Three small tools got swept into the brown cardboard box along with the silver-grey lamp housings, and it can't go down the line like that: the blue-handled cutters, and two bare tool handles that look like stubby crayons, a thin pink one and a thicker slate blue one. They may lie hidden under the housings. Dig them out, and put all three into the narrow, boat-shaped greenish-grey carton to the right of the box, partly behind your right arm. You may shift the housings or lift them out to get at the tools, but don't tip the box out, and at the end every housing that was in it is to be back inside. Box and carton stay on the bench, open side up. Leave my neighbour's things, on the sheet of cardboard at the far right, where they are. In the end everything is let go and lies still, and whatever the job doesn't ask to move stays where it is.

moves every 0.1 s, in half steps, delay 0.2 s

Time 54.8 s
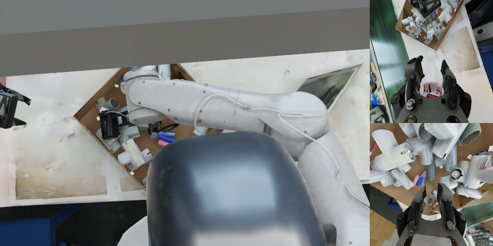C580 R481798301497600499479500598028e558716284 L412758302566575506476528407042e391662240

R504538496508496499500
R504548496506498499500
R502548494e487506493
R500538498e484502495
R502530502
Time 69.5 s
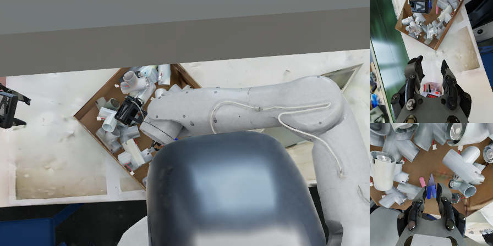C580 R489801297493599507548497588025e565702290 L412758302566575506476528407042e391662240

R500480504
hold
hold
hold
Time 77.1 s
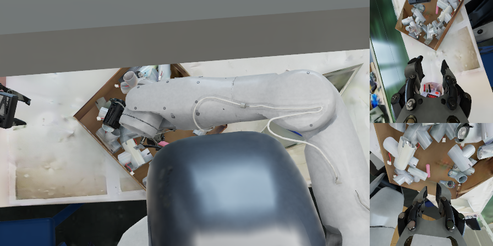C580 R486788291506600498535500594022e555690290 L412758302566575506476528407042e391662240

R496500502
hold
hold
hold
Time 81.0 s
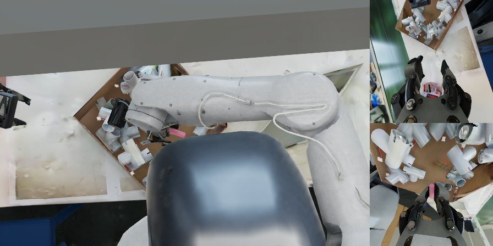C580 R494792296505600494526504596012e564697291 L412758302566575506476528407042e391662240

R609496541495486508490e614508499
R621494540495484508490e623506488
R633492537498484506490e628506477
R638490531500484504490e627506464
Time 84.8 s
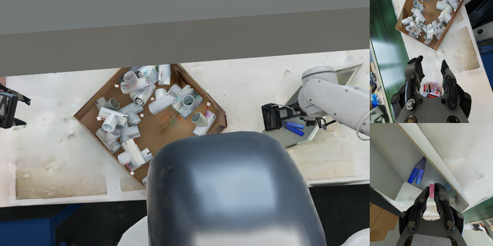C580 R584812308507600501482500598012e629706265 L412758302566575506476528407042e391662240

R500512500
R500508500500498498514
R500504500500498500512
R500502500500500500509
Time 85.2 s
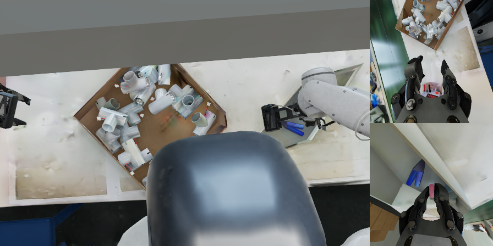C580 R584814308508600501482500598013e628706265 L412758302566575506476528407042e391662240

Re498492506
hold
hold
hold
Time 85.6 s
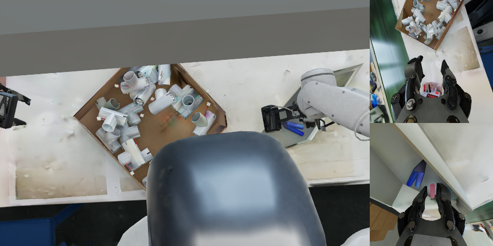C580 R585814308508600501482501598022e628706266 L412758302566575506476528407042e391662240

hold
hold
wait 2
R496456500
R492412499
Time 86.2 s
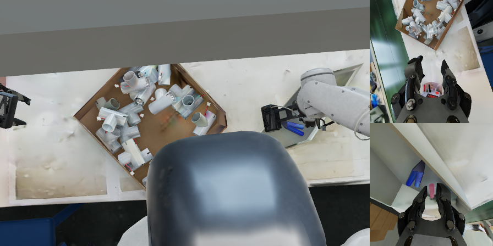C580 R585814308508600501482500598022e629704266 L412758302566575506476528407042e391662240

R488388505
R490388505
R490388505504500502537
R490388505504500500537
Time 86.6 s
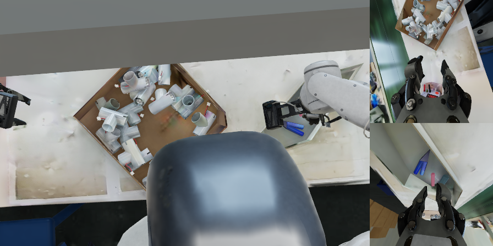C580 R583795307508600500482502598022e632699263 L412758302566575506476528407042e391662240

R494432505504498500524
R495476508504498500506
hold
hold
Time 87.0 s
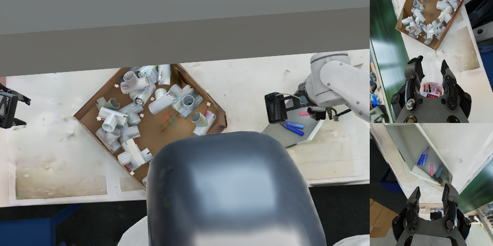C580 R581781308508600502482500598059e634694261 L412758302566575506476528407042e391662240

hold
hold
hold
hold
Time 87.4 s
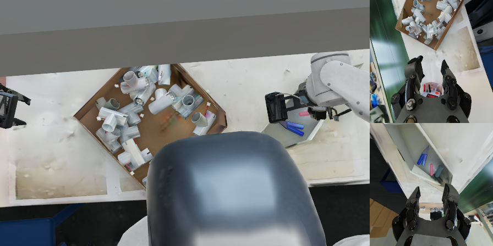C580 R581781308508600502482500598059e634693261 L412758302566575506476528407042e391662240

hold
hold
hold
hold
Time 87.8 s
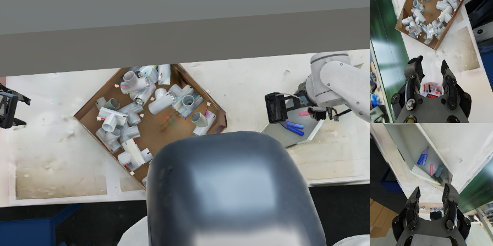C580 R581781308508600502482500598059e634693261 L412758302566575506476528407042e391662240

hold
hold
hold
hold
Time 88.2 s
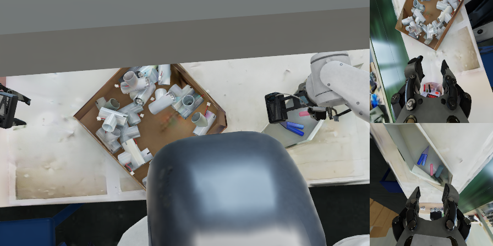C580 R581781308508600502482500598059e634693261 L412758302566575506476528407042e391662240

done
